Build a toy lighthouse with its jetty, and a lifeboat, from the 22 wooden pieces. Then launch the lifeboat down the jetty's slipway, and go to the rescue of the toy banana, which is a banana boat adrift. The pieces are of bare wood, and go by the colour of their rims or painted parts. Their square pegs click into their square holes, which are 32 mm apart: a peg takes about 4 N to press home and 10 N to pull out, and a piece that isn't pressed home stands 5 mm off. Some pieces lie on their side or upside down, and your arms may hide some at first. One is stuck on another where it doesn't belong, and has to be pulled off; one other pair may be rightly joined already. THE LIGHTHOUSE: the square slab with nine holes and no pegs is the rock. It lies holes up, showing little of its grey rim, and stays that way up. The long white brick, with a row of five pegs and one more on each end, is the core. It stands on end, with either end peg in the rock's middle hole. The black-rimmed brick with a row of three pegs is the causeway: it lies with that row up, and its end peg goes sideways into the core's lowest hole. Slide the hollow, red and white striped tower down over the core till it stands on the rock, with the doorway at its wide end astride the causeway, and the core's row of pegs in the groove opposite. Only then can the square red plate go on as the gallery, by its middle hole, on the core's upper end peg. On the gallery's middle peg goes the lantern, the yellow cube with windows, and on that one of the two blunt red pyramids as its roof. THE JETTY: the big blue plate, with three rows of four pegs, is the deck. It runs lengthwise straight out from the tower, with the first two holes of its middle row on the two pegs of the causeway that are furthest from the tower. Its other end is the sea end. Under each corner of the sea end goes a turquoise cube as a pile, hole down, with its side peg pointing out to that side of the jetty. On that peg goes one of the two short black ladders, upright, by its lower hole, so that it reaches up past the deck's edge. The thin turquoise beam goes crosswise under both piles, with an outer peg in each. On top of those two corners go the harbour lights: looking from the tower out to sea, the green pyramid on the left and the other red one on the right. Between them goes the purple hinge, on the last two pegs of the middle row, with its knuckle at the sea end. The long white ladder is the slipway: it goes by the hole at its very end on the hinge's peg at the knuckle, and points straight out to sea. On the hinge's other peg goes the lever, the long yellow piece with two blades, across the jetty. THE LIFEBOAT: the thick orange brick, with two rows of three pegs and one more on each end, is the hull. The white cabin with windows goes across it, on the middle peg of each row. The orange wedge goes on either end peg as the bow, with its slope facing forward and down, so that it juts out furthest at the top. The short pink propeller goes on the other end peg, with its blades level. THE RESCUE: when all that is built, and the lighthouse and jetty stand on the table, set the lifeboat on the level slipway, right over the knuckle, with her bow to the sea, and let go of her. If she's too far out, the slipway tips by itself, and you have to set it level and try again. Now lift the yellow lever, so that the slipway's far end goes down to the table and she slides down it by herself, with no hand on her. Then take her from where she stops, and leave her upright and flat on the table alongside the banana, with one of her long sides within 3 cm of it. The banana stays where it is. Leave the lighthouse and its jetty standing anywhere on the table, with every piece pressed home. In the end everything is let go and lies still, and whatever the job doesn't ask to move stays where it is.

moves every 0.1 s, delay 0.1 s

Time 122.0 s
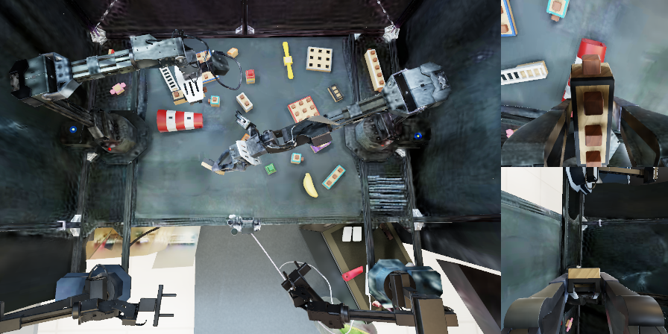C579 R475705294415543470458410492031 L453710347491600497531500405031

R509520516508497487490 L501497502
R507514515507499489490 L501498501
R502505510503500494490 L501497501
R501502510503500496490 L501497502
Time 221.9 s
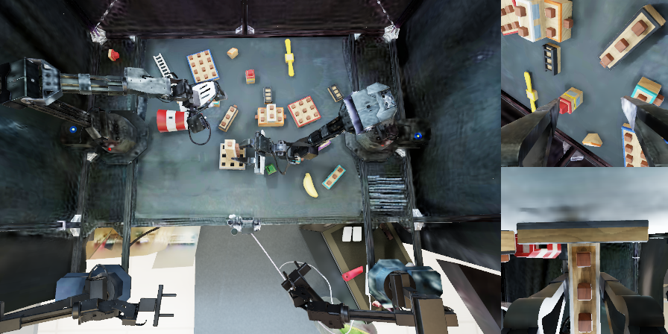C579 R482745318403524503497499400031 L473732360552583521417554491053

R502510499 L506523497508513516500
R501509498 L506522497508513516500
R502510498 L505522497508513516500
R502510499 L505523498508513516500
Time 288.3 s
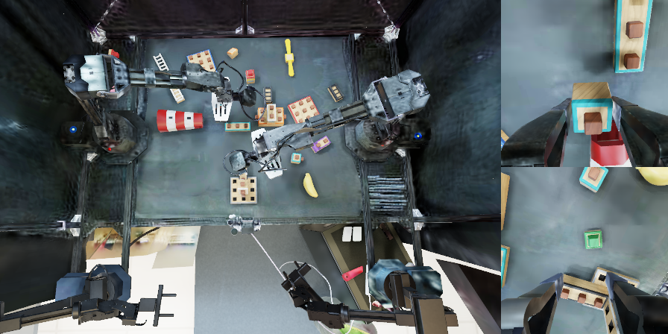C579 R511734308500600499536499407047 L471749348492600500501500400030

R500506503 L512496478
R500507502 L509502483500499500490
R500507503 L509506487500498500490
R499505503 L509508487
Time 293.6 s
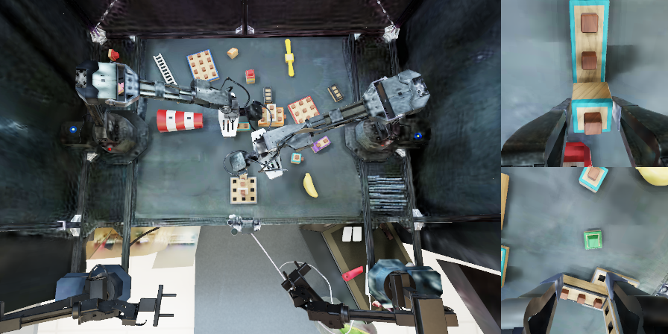C579 R511734308500600499536499407047 L476755339492600500505500400030

R500506503 L501503501
R500507503 L501505501
R500506503 L500506500
R499505503 L501503500500500499490
R500506503 L500506501
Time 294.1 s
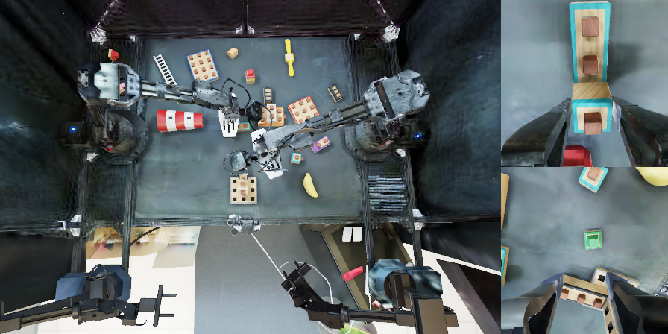C579 R511734308500600499536499407047 L476756339493600500505500400030

R500506503 L498510500500500501490
R500506502 L498509500
R500506503 L496509500
R500506503 L495508500500501502490
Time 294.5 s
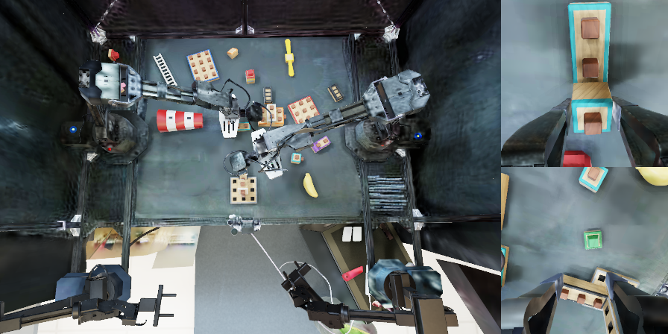C579 R511734308500600499536499407047 L476758339493600500505500400030

R500505503 L495508500
R500503502 L496507499
R500502502 L496508499
R500503503 L496507499
R499502502 L495508500
R499502503 L495508500
R499502502 L496507499
R500502502 L496507499
R499502502 L498503501500500501490
R499502502 L502499501500500499490
R499501502
R500502501
hold
R499501502
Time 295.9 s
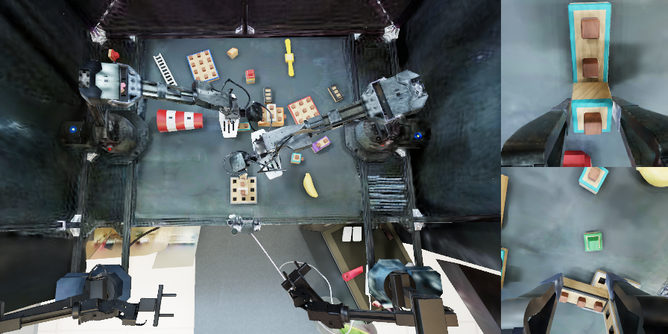C579 R511735308501600499536499407047 L476758339493600500505500400030

R499501502
R499501502
R499501503
R499500502
hold
R499500502
R499501502
R499501502
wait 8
R499498500
hold
hold
hold
hold
hold
hold
hold
R497493486500497500500 L499502500500501500519
R494486473500494501500 L500501500500501500519
R493486470500493501500 L500500500500501500513
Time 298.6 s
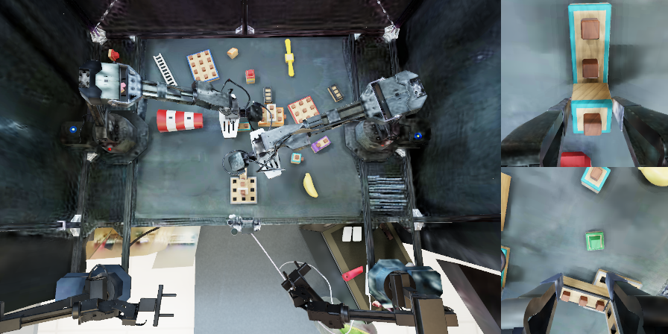C579 R510733306501600500537499407047 L476758339494600500505500400047

R496487463500491500500 L501486500
R497486462500491500500 L502471500500500499500
R498488468500493500500 L505469500
R500488468500493500500 L520473494500502494500
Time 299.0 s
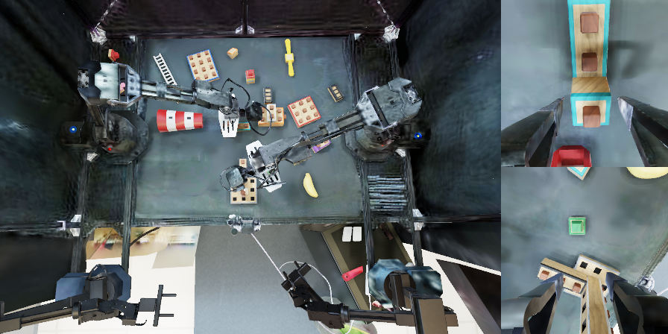C579 R508729294501600500546499411047 L476754339492600500505500400048

R501488467500493500500 L533479489499504491500
R502488468500493501500 L536484485499505491500
R504487466500492501500 L538490483499505491506
R505487466499492500500 L539494482499506491506
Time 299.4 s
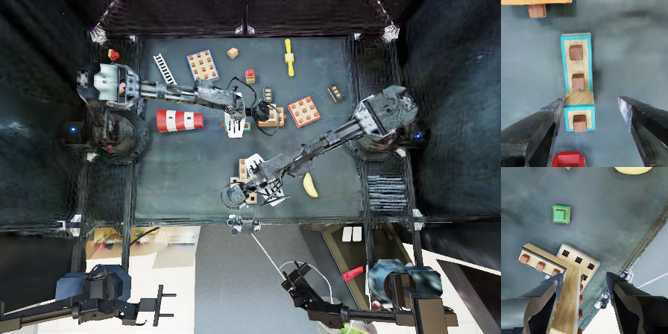C579 R509725285501600500553499415047 L486750335501600499501499400050

R506487467499493500500 L541494482499506489500
R505492477500495500500 L542493481499506488500
R503495486500497501500 L542492480499506488500
R502499494 L541492478499506489500
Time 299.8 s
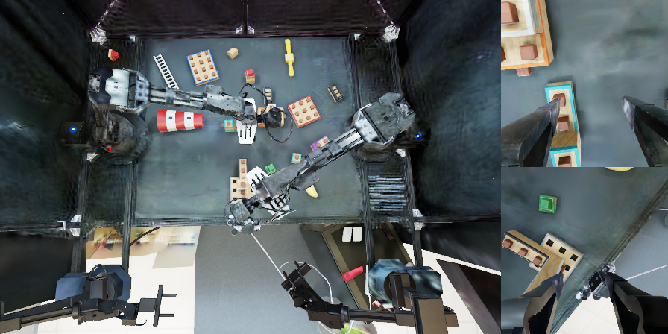C579 R510722277501600500559499419047 L500750329513599498495498400053

R501499497 L541492477499506489500
R500498497 L541490476499506488500
R500499498 L540490476499506488500
R501499497 L539489474498506488500
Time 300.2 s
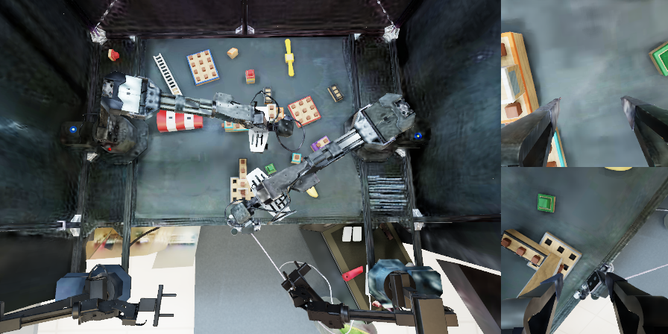C579 R510722277501600500559499419047 L513750322525597495488498401053

R501499497 L537489474498505488500
R501499497 L534487477498504489500
R501499497 L526489482499504491500
R501498497 L522493486499503493500
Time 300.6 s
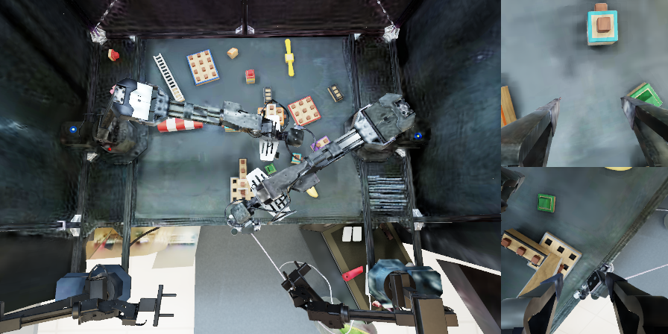C579 R510722277501600500559499419047 L523749314534594492483498402053

R500499498 L520496488500503494500
R501499497 L519496489500502495500
R501499498 L516495491500502495500
R501500497 L513495493500502496500
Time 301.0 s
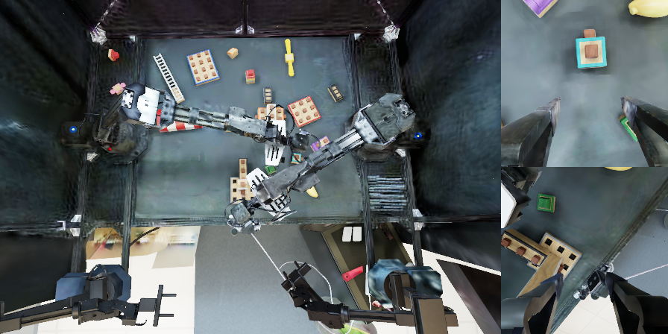C579 R510722277501600500559499419047 L528751311538592491481498402053

R500499497 L512494494500502496500
R500499498 L511493493500502496500
R501500497 L511493494500502496500
R501499497 L511493494500502496500
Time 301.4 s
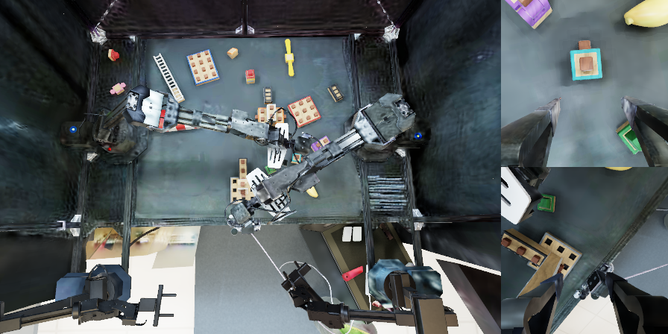C579 R510722277501600500559499419047 L531752309540591490480498402053

R501499497 L510492495500501496500
R501500498 L508491497500501497500
R501499498 L506490498
R501500497 L505489498
